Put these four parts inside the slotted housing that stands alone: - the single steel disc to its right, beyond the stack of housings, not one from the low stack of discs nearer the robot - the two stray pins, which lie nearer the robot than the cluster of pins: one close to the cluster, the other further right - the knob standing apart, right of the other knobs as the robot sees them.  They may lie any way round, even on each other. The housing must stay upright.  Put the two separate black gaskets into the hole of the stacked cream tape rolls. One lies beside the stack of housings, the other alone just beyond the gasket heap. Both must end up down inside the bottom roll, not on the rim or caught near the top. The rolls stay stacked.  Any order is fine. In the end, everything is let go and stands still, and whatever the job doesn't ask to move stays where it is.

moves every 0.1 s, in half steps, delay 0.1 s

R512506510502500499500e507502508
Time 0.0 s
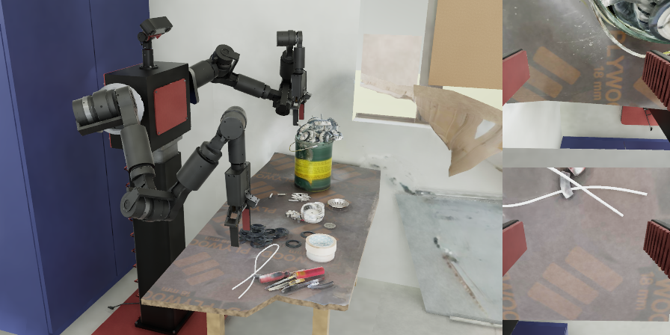C520 R494679587503600504467505406087e442648580 L554653803501600501465501406086e542626847

R548520542508496499500e525506533
R586538581513490501500e548506565
R610552619513484501500e566500591
R621560647510476503500e573492611
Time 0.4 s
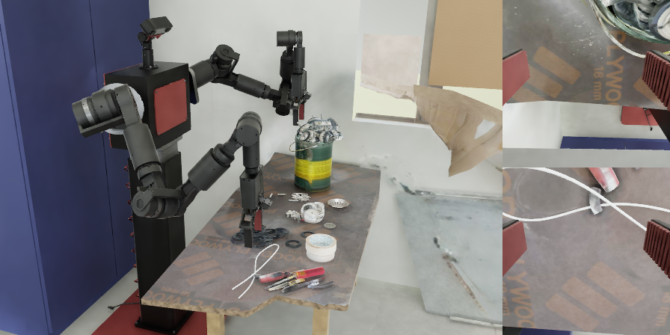C520 R509686601502599510473510404087e449648590 L554653803501600501465501406086e542626847

R616560664501468502500e576480623
R598554662490466502500e567470624
R580540645485464499500e555464614
R558524615484468497500e540466590
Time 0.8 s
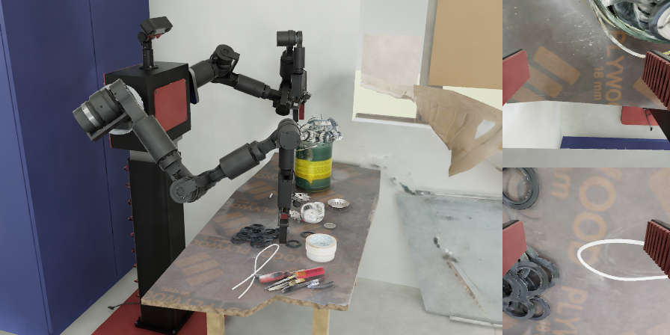C520 R532698634499600503499503400087e462643612 L554653803501600501465501406086e542626847

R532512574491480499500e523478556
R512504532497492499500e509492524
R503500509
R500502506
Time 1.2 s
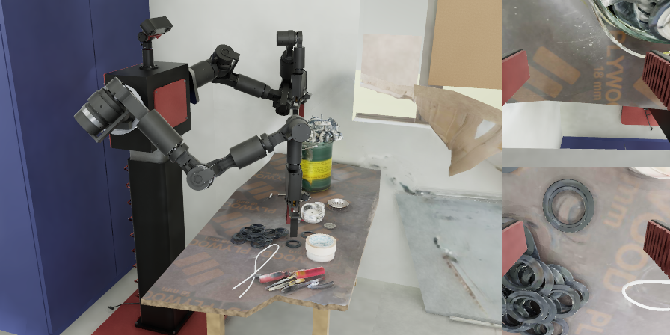C520 R534700639499600499505499400087e465640620 L554653803501600501465501406086e542626847

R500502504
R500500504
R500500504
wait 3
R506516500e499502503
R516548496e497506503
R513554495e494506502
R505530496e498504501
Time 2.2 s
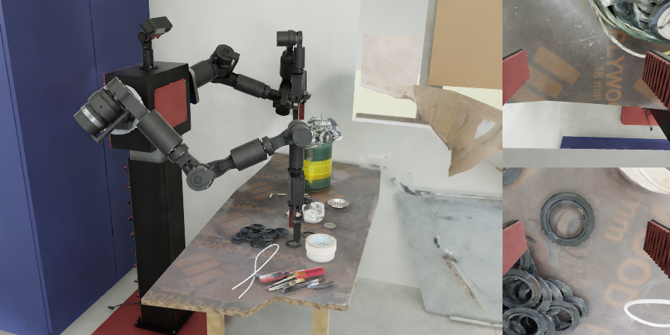C520 R537707639500600500505500400087e465641621 L554653803501600501465501406086e542626847

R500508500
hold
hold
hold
